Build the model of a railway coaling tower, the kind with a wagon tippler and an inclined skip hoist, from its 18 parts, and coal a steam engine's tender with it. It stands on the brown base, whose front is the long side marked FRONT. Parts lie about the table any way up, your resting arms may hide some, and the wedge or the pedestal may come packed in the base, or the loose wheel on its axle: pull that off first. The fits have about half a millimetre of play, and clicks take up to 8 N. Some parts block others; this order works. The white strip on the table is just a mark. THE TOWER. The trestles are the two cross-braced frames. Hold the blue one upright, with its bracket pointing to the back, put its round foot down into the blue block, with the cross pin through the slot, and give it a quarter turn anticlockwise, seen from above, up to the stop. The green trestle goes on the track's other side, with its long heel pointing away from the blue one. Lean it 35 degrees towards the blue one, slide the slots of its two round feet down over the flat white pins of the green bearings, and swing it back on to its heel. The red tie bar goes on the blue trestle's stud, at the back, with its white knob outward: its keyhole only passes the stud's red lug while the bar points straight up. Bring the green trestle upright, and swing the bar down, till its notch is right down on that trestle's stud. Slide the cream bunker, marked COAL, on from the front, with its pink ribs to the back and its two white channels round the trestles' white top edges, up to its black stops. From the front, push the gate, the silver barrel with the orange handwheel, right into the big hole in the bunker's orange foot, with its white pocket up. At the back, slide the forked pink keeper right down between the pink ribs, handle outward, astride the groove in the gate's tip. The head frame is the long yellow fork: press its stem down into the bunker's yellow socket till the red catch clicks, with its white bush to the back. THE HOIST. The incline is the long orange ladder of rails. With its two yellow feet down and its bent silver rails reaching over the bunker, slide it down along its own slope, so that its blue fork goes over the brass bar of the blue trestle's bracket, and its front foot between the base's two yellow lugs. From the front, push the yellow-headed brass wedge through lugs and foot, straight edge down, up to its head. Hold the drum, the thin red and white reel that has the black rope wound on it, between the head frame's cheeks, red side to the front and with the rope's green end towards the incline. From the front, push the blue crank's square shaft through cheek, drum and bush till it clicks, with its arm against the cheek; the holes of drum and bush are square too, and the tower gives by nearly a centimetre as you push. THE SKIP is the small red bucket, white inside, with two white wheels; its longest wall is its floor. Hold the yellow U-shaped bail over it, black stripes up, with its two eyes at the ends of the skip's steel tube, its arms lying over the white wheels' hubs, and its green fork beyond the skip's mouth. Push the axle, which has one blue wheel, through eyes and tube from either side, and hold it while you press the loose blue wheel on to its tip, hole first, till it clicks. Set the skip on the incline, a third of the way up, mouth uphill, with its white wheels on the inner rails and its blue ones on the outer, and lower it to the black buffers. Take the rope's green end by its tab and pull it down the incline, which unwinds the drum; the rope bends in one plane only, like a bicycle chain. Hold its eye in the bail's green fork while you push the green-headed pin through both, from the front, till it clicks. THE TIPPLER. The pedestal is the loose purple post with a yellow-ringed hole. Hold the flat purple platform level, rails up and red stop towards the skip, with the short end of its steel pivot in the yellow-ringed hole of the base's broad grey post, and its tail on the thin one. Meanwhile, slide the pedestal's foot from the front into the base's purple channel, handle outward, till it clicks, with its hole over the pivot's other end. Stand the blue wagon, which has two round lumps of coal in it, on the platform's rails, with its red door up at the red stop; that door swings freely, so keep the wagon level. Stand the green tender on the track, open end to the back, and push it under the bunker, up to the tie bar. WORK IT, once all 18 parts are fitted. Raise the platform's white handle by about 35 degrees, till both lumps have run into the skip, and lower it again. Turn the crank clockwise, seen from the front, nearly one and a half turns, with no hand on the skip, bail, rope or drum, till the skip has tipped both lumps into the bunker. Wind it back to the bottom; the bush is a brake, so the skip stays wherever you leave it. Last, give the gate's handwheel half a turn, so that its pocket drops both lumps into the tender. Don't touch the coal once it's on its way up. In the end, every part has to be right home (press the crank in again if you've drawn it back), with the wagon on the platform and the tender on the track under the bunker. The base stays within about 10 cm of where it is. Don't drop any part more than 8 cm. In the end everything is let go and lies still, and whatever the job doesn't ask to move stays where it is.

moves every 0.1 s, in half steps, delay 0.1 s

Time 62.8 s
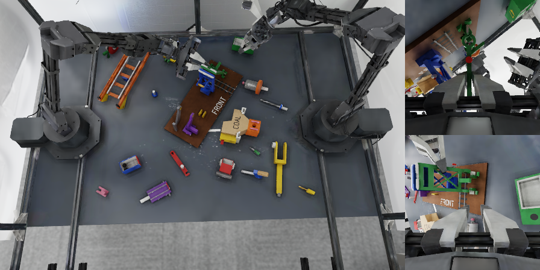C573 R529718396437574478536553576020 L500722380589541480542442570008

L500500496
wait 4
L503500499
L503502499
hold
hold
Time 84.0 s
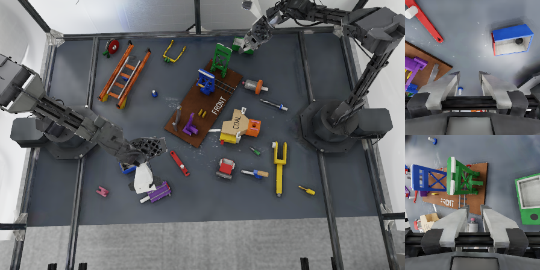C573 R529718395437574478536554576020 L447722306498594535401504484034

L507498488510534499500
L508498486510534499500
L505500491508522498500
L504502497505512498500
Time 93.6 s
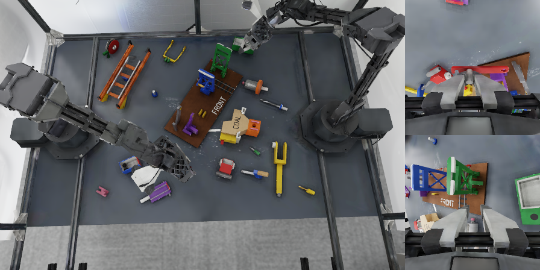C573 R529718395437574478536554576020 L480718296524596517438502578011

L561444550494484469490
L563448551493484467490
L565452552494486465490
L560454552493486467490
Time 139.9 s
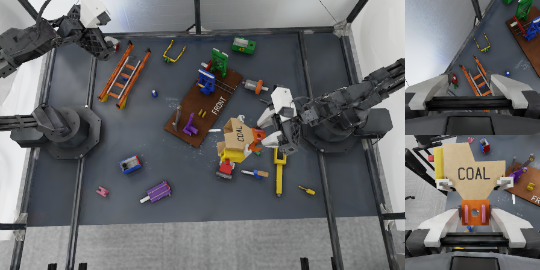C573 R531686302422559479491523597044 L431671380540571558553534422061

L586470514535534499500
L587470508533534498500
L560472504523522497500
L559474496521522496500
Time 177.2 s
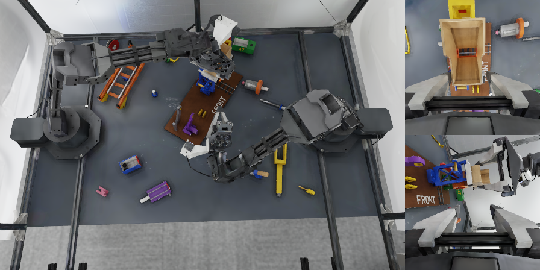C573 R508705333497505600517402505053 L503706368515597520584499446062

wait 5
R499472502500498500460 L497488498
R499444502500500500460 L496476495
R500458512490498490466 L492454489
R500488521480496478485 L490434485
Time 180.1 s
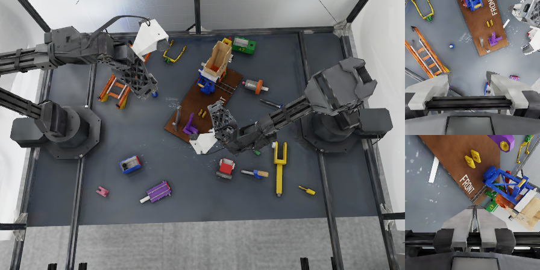C573 R511724339490569571451434557000 L451669337518597517557504418062

R509532491476486489505 L426506472501518507500
R508532491475484491505 L426514477500520504500
R508532491474484493505 L427518480499522502500
R508530491475484495505 L426520484499522502500
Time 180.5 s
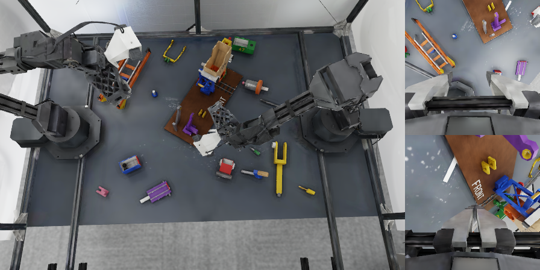C573 R512728337487580559441446560000 L436668334520597516547504412062

R506530485472480496505 L431528491498524495500
R505530480467476498505 L435534498499528486500
R502528476465474501505 L467528514502524476500
R500524475465474506505 L498518529505516471500
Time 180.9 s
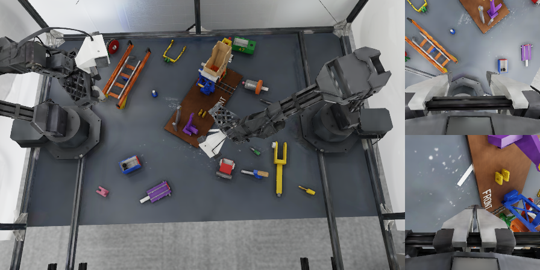C573 R512732334481589542432457559000 L423670333534593512531501405062

R497516473466474511505 L516512529505508475500
R494510474469474515505 L518508526505504480500
R490502476470474520505 L517512514501504489500
R488496480473476524505 L515512506
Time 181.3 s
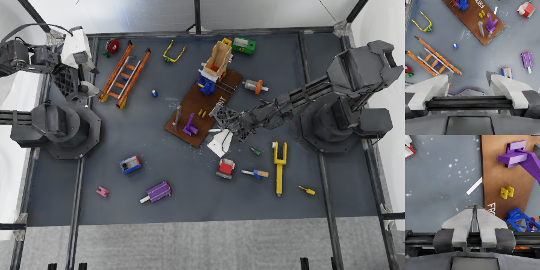C573 R511733329467592520425461553000 L423670338550586515528501404062

R484488487477478528505 L513514501497500505500
R483480490481480533505 L514514499496500507500
R482474499486484538505 L514514499498502508500
R481468505489486540505 L513514501498500508500
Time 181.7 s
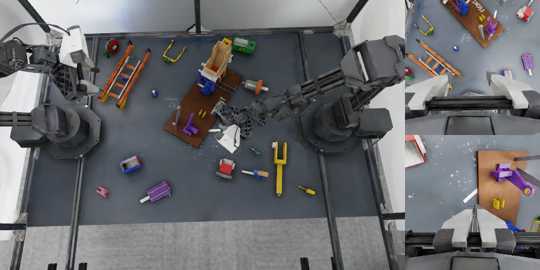C573 R508728327448585505426452547000 L424670338550585515527501404062

R484462516498488540505 L512512500
R484456525497486537505 L507506499
R490474517498490524505 L504502500
R498496508497496510505
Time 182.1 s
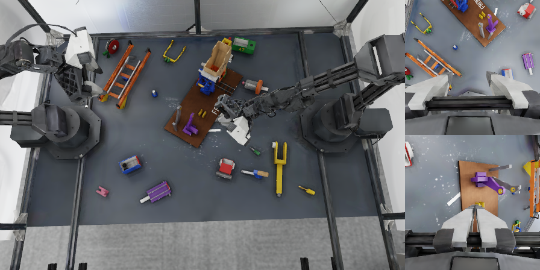C573 R505720331430571499435436541000 L425672338548587514527500404062

R500508500497500501505
R501512498497502498505
R501510498497502498505
R501510498497502498505
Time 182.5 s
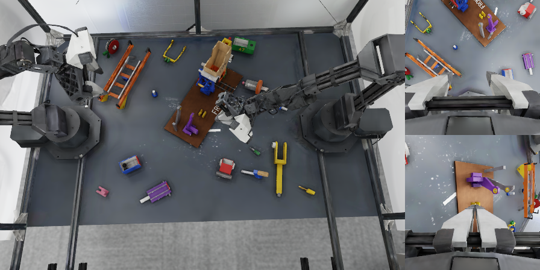C573 R505720331429570499435436541000 L425672338548587514527501404062

R500510500497502498505
R498510499498502499505
R501510498498502499505
R502508501498500499505
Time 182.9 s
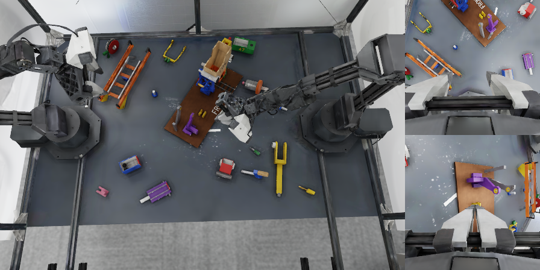C573 R505720331429571498436437543000 L425672338548587514527501404062

R500504500500500500505
R499502502500500500505
R500500500501500498505 L499498497
R500500500501500498505 L500498496498502499500
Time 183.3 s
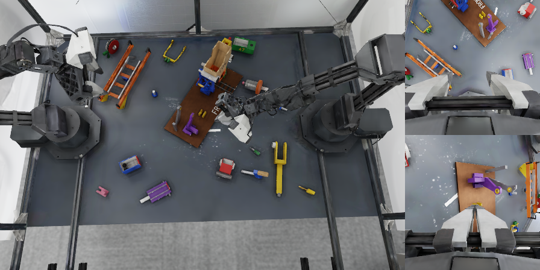C573 R505721331429571498435437543000 L425672338547587514528501404062

R500498500502500501505 L499498497
R498498499499500502505
R498498499499500502505
R500498500500500500505
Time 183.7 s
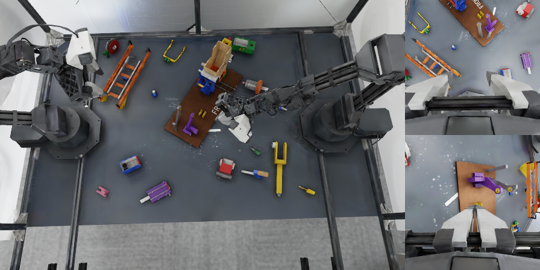C573 R505721331429571498435437543000 L425672337548587513527500404062

R502506488495494504505
R505514475490488506505
R506518469483484514505
R506518469482482520505
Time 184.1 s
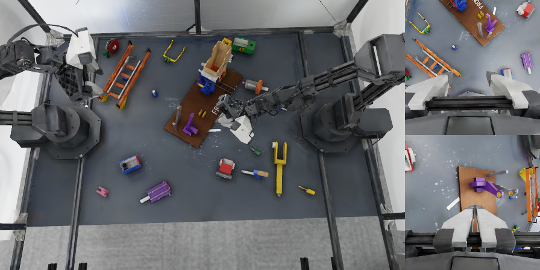C573 R505722327427567490436436543000 L425672338548587513527500404062

R502506485485488531505
R499496497487496536505
R497488521495506538505
R499484538502514538505
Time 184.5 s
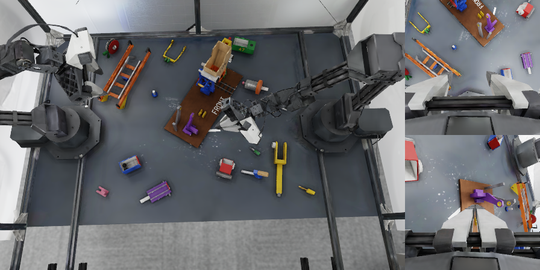C573 R505722325415550481447426542000 L425672338548587513527500404062

R503482552508520534505
R506482558512524532505
R512482564517526528505
R519484568519528524505
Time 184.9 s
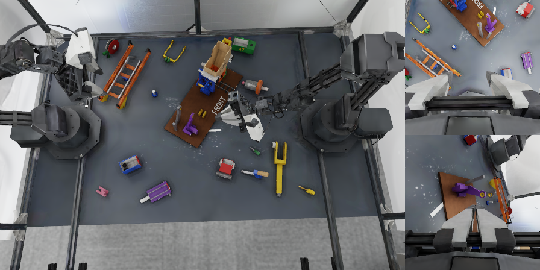C573 R505718335405532495469414540000 L425672338548587513527500404062

R525486569522530522505
R528488568524530518505
R533488569526530515505
R534488570527530513505
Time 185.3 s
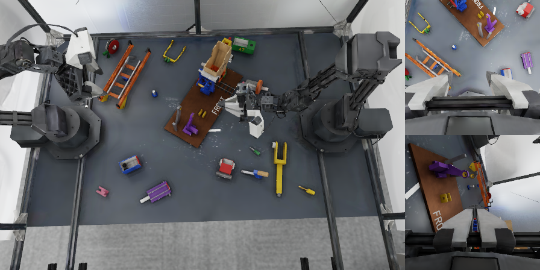C573 R508715346403519516486405529000 L425672338548587513527500404062

R541488566527530508505
R544490566528530507505
R546490560529530505505
R547490556529530502505
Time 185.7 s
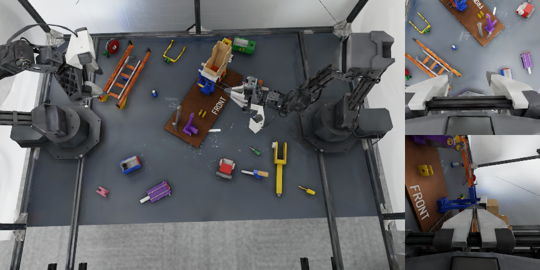C573 R515712358407509535495401512000 L425672338548587513527500404062

R535494536518520501505
R530496533516518500505
R530496533517518498505
R528498532517518498505
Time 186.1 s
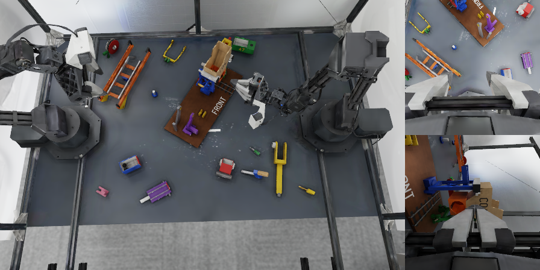C573 R519710364412502547497400500000 L425672338548587513527500404062

R521500523511512497505
R507502516505506498505
R499502513503502499505
R491502511501502498505
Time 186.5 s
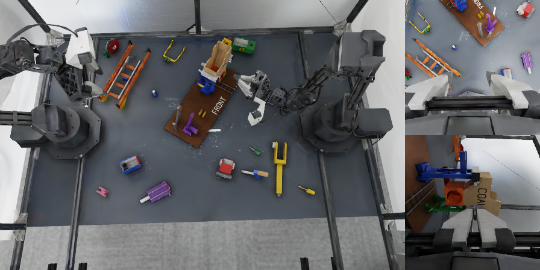C573 R521710368414501551496400495000 L425672338548587513527500404062

R487500511501500498505
R485500510500500500505
R485500510500500500505
R489500508500500500505
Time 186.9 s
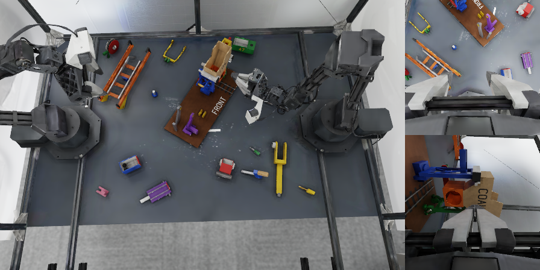C573 R519710369414501552496400495000 L425672338548587513527500404062

R493500505502500501505
R497500501500500500505
R499500502500500500505
R500500500500500500505
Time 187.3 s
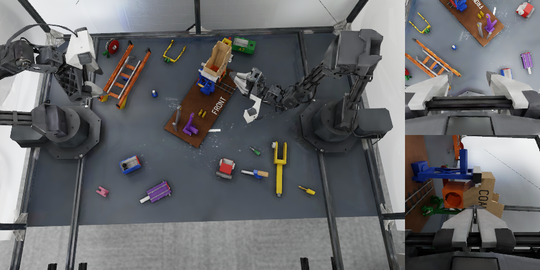C573 R518710370415501552496400495000 L425672338548587513527500404062

R500498500502500501505
R494498503502500501505
R487498507500500500505
R490500506500500500505
R490502506500500500505
R489500508500500500505
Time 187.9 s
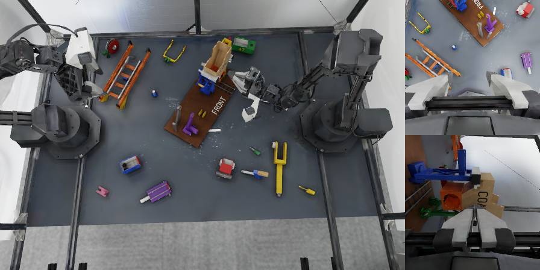C573 R516709371415500552496400494000 L425672338548587513527500404062

R491500509500500500505
R491502509501500498505
R489502508501500498505
R490502506500500500505
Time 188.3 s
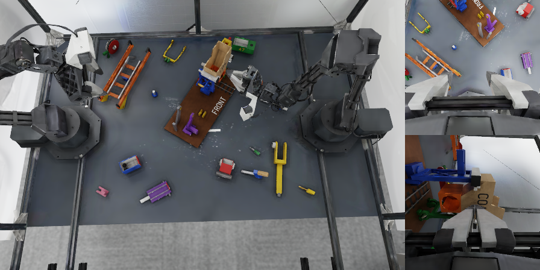C573 R514709372414500552496400494000 L425672338548587513527500404062

R491502504498500499505
R493502505498500499505
R493500505500500500505
R493500505500500500505
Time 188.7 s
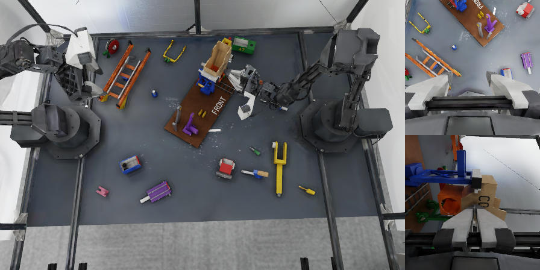C573 R513709373414500552496400494000 L425672338548587513527500404062

R493502505500500500505
R493500505500500500505
R493502505500500500505
R493502505500500500505
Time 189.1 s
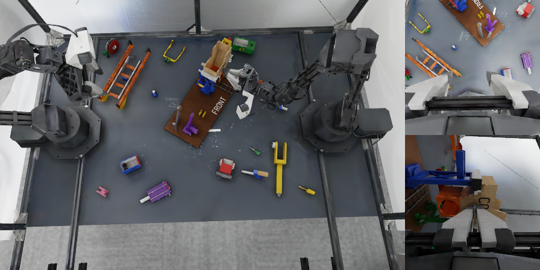C573 R512709373414500552496400494000 L425672338548587513527500404062

R493500508500500500505
R492500507498500499505
R492500507498500499505
R493500505500500500505
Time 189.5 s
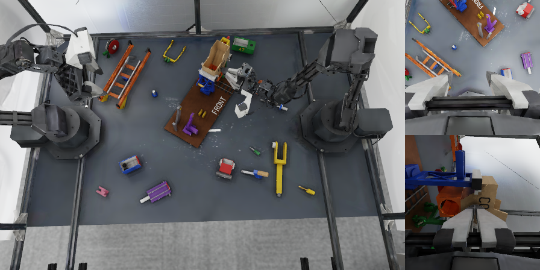C573 R510710374414501551496400494000 L425672338548587513526500404062

R493498505500500500505
R492500507500500500505
R492498507500500500505
R492498507500502500505
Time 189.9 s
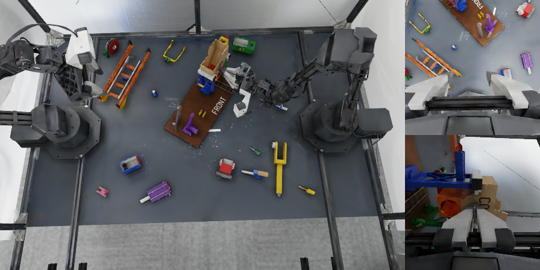C573 R509710375414500551496400494000 L425672338548587513526500404062

R493500505500502500505
R493500505500500500505
R500500500500500500505
R500500500500500500505
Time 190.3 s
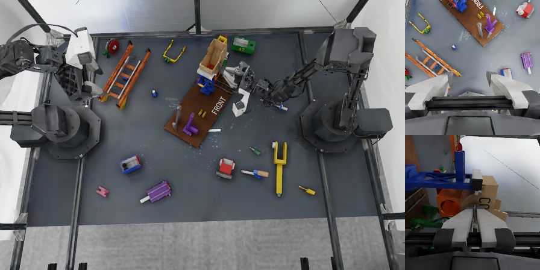C573 R508710375414501551496400494000 L425672338548587513526500404062

R499498502500500500505
R499498502500500500505
R519498490500500500505
R538496478500500500505
R552474469499500502505
R555450462498500503505
R535456474484498500540
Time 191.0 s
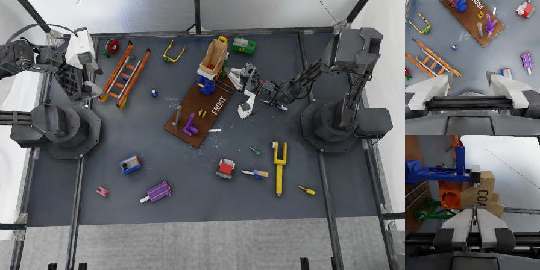C573 R516706372415500553496400494000 L425672338548587513526500404062

R516478488470498497540
R507502499460500494540
R507518504456502493528
R507524508454504492516
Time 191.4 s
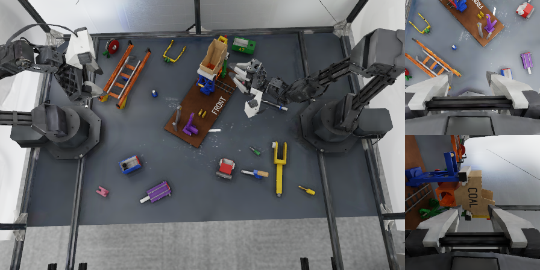C573 R517705371415514550492401515057 L425672338548587513526500404062

R504524509453506494505
R503522506455508495500
R504522505456508496500
R507522504457510494500
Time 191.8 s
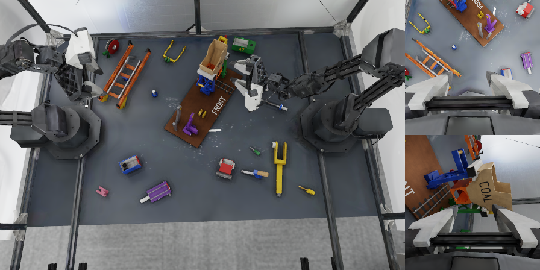C573 R519711372418532547489410543062 L425672338548587513526500404062

R510522506456512493500
R513518505457514494500
R515518502458514493500
R518516501458516493500
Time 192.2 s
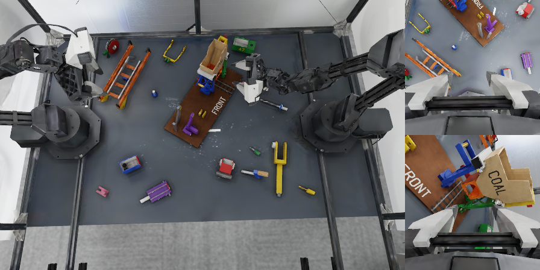C573 R521716372424549543489425565062 L425672338548587513526500404062

R520514502458518493500
R522514501459520491500
R523512499461520492500
R527510497461522492500
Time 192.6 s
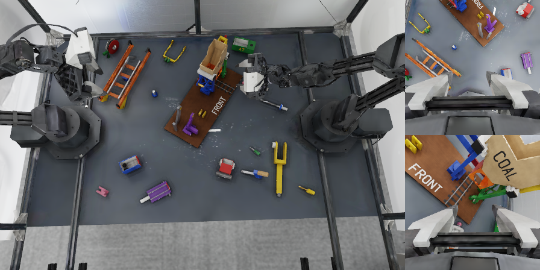C573 R525719372431562538492442581062 L425672338548587513526500404062

R529508498462524490500
R531508497460522494500
R519500499472516496500
R505494498489512496500
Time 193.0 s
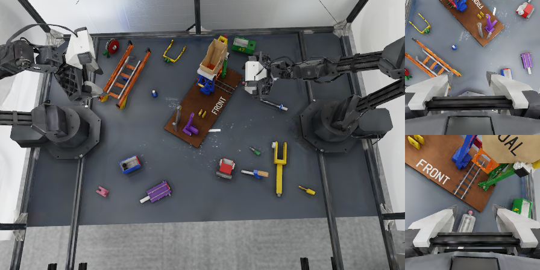C573 R532723371440574530502464593062 L425672338548587513526500404062

R511496497487514490500
R524496495481520485500
R535498494477522480500
R541498493476522482500
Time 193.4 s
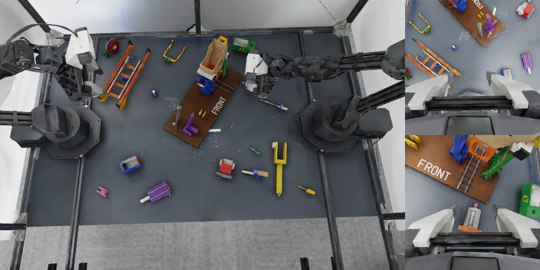C573 R536723370449582527512476596062 L425672338548587513526500404062

R541496493474526485500
R545496493472532484500
R543492492472532484500
R543492489475530484500
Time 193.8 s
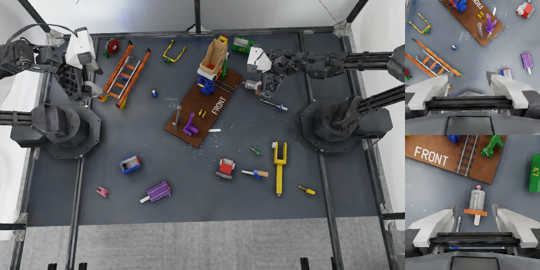C573 R545724368463591520527490596062 L425672338548587513526500404062

R540492490478528486500
R529490493484522488500
R513500501490514494500
R501508503495508497500
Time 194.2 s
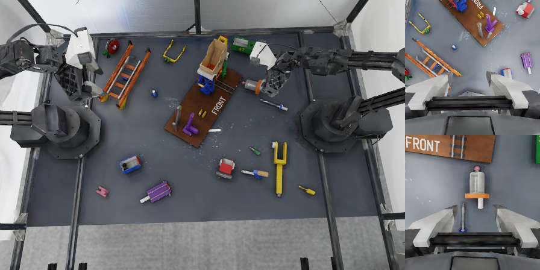C573 R550723367472595514539497592062 L425672338548587513526500404062

R495514504
R494516503
R494516503
R496518503
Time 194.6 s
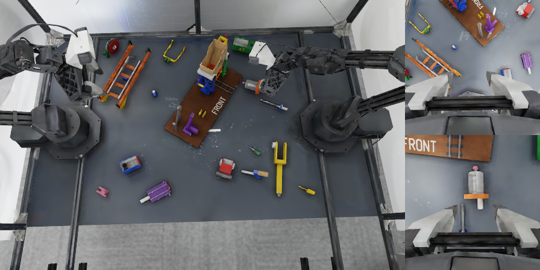C573 R550725367473595514541498591062 L425672338548587513526500404062

R498520499497504498500
R501516498
R502510497
R502506497
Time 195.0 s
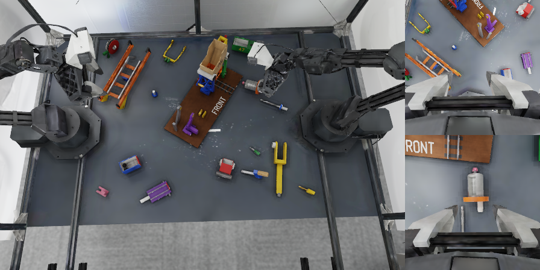C573 R549727368473595514542498591062 L425672338548587513526500404062

R502506497
R504506497
R504504497
R502504497
R502504497
R502504497
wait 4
R498510503
R496520507500496500500
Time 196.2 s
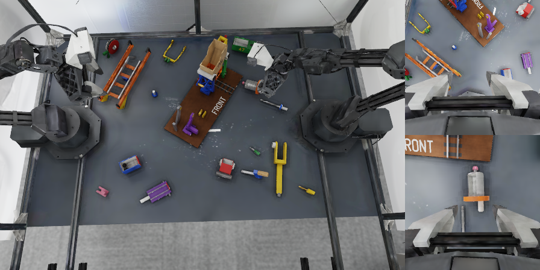C573 R549728367474596513543499590062 L425672338548587513526500404062

R493528508
R492528509
R493526508
R494520506
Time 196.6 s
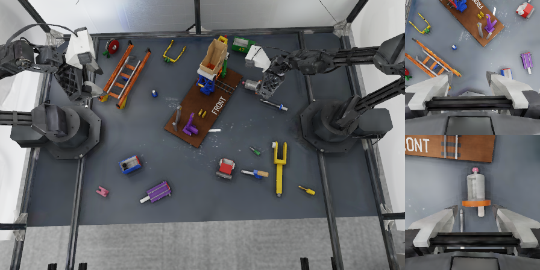C573 R548733368474596513542499591062 L425672338548587513526500404062

R494516506
R494514506
R495514504
R495512504
